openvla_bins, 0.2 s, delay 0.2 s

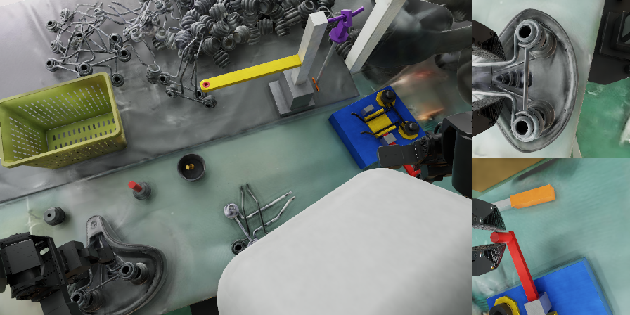R 476 40 826, 26 27 93, -4 -96 29, 16. L -319 255 737, 10 35 93, -86 49 -10, 49. Camera 894, 0 -29 -96

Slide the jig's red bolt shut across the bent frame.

127 128 128 128 127 128 0 128 128 128 128 128 128 18
